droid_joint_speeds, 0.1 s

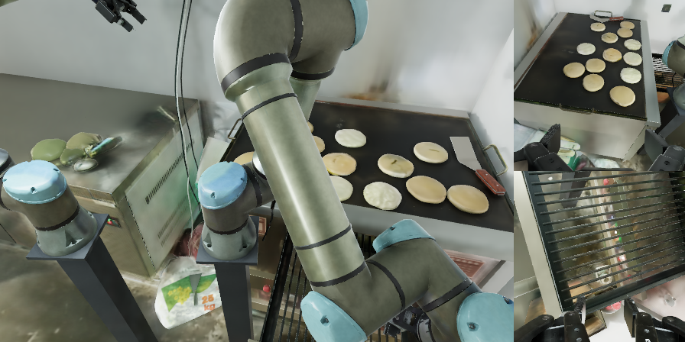R joints -58 -75 117 -119 -78 -30, -270 -624 184, 31 -6 -95, 83 -46 31, 44. L joints 78 -92 88 -94 -133 -99, 478 76 582, -6 -69 -72, -100 9 0, 87. Camera -530 -344 849, 76 5 -65, 4 -100 -2

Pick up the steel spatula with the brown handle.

[0.62, 0.03, -0.06, -0.11, 0.08, 1.07, 0.49, 0.00, 0.00, 0.00, 0.00, 0.00, 0.00, 0.00]
